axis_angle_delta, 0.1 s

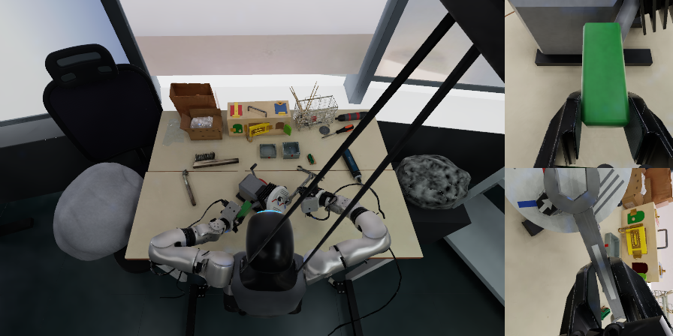R 316 -130 145, 55 69 -47, 37 31 88, 14. L 237 103 77, 61 -49 -63, -62 -78 0, 30. Camera -153 33 1061, 53 2 -85, 3 -100 -1

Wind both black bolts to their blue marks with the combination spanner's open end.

right position: 1.0 0.3 1.6; rotation: -0.47 -0.77 0.44 12.7; gripper: 0.0
left gripper: 0.0
